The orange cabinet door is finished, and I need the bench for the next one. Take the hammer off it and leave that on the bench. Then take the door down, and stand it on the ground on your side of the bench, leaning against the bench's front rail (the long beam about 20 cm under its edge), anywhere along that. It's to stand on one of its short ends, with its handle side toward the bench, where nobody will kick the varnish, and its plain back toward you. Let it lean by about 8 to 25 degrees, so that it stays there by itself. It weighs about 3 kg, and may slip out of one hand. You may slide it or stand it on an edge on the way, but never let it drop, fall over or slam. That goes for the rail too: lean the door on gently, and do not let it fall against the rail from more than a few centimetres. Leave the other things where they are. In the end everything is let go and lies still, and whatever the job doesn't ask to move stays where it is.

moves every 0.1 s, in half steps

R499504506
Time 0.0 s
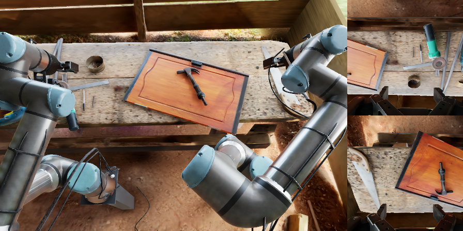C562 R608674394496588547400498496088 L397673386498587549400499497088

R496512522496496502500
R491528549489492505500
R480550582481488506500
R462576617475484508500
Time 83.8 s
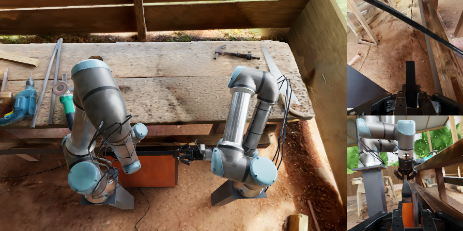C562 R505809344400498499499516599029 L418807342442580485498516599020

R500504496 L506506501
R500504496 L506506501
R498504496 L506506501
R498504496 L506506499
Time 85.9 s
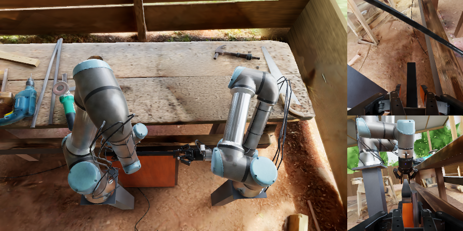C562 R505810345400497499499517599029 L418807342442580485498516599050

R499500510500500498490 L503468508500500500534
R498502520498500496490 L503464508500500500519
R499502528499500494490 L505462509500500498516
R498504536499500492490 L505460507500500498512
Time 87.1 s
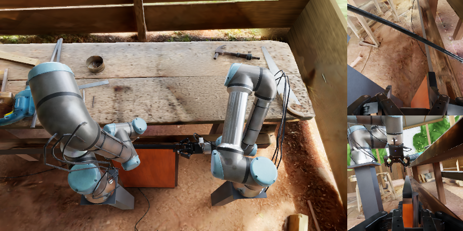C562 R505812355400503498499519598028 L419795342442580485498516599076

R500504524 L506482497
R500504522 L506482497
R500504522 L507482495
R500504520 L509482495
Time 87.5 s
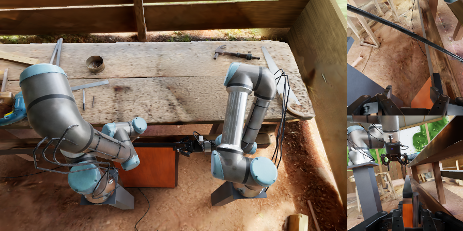C562 R505812357400504498499520598028 L419792342442580485498516599076

R498502516 L508486497
R498502516 L508488497
R499502514 L506490497
R499502514 L507490495
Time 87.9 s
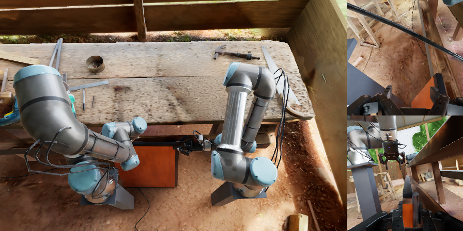C562 R505812359400504498499521598028 L420791341442580485498516599076

R501502514 L507490495
R501502512 L507490495
R501502512500500500490 L506492497
R501502512 L506492497
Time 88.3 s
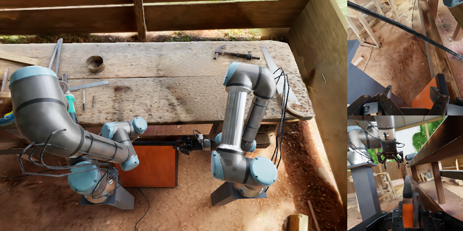C562 R505813360400504498498521598028 L420790341442580485498516599076

R499502510 L504492496
R499502510 L506494497
R499502510 L506494497
R499502508 L506494497
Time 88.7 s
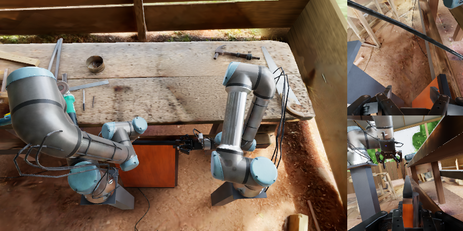C562 R505813361400504498498521598028 L420789340442580485498516599076

R499502508 L506494497
R499500508 L506494497
R499500508 L506494497
R499502508 L506494497
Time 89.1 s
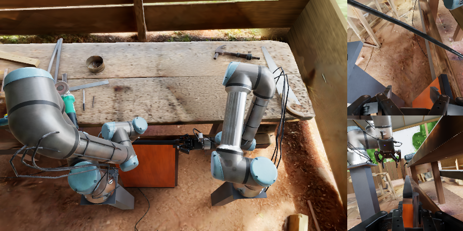C562 R505813362400504498498521598028 L420788340442580485498516599076

R499502508 L506494497
R499502508 L506496497
R499500506 L504496498
R500500504 L504498498
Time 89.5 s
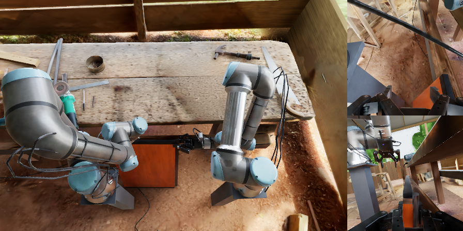C562 R505813362400504498498521598028 L421787339442580485498516599076

hold
hold
hold
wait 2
R500500502500500500538
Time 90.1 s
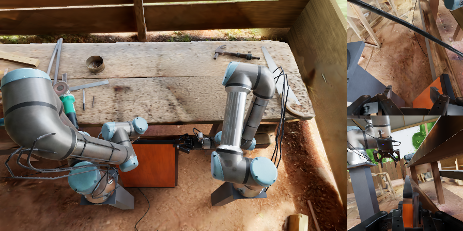C562 R505813362400504498499521598028 L421787339442580485498516599076

R502500502498500500538
R502500502498500500538
R500500502498500500538
R510494501498500500535
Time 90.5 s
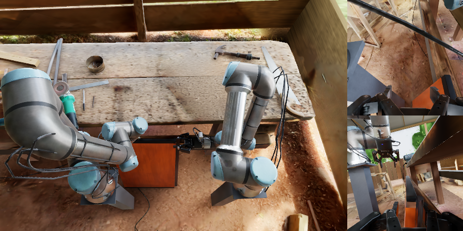C562 R505813363400504498499521598053 L421787339442580485498516599076

R518486500498500500520
R542468498500500500506
R563450494
R578438486
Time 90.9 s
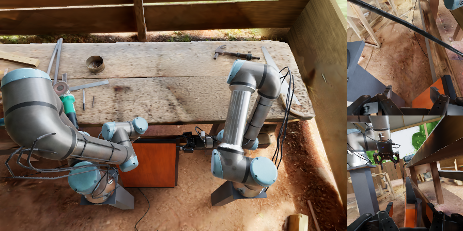C562 R509810363400504498499521598066 L421787339442580485498516599076

R587430476
R573438473
R559450472
R538466478
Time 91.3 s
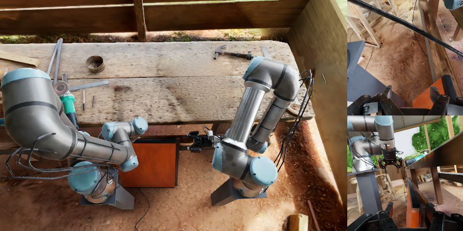C562 R518803361400504498499521598066 L421787339442580485498516599076

R522480484
R511488491
R505494494
R500496496
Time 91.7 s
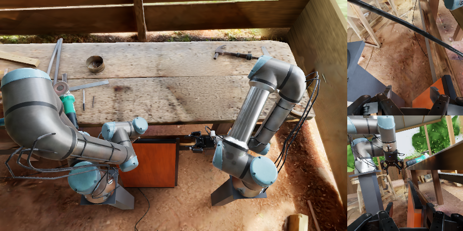C562 R520801360400504498499521598066 L421787339442580485498516599076

R500498496
hold
hold
hold
hold
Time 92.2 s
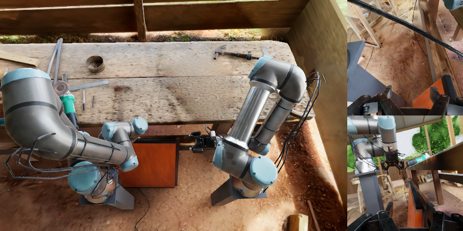C562 R520800359400504498499521598066 L421787339442580485498516599076

hold
hold
hold
hold
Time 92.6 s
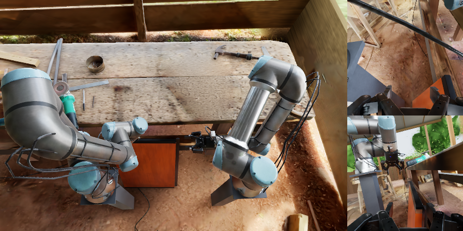C562 R520800359400504498499521598066 L421787339442580485498516599076

hold
hold
hold
hold
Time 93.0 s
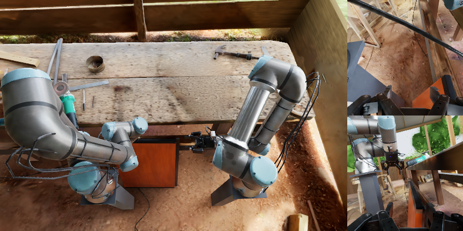C562 R520800359400504498499521598066 L421787339442580485498516599076

hold
hold
hold
